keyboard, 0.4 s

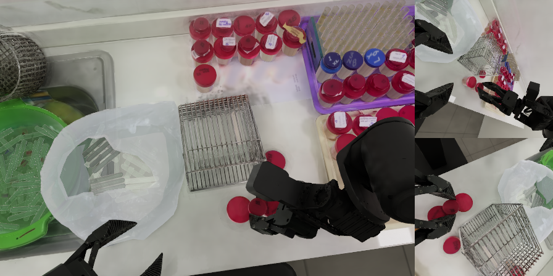R 100 744 103, -38 91 15, 40 1 92, 35. L -102 674 38, 62 53 58, 68 0 -73, 68. Camera 829, 0 95 32, 100 0 0

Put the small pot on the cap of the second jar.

R> d28 f15 w7 z21 L> x1
